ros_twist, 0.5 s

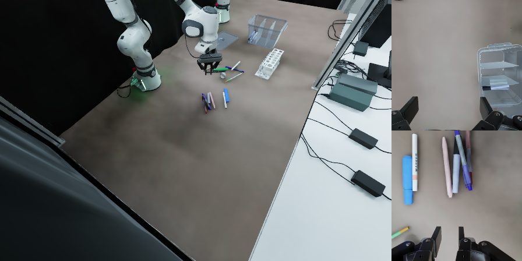R 381 -363 141, -1 -1 -100, -79 -61 1, 28. L 550 524 478, -1 7 -100, -7 -99 -7, 88. Camera 854 -1146 862, -34 44 -83, 83 55 -6

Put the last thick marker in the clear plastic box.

right_twist: {linear: {x: -0.001, y: -0.017, z: -0.025}, angular: {x: 0.00, y: 0.01, z: 0.00}}
right_gripper: {position: 0.028}
left_twist: {linear: {x: 0.000, y: 0.000, z: 0.000}, angular: {x: 0.00, y: 0.00, z: 0.00}}
left_gripper: {position: 0.088}
